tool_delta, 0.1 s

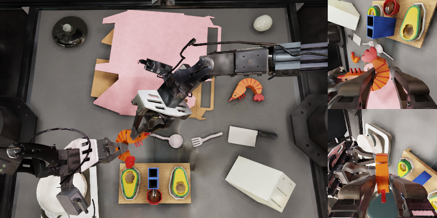R -63 526 74, -65 58 -49, 63 77 10, 20. L -108 560 43, 67 73 12, -73 68 -11, 25. Camera 698, -1 97 24, 100 1 0

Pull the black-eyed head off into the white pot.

R491500488500500500480 L499507503498500500475
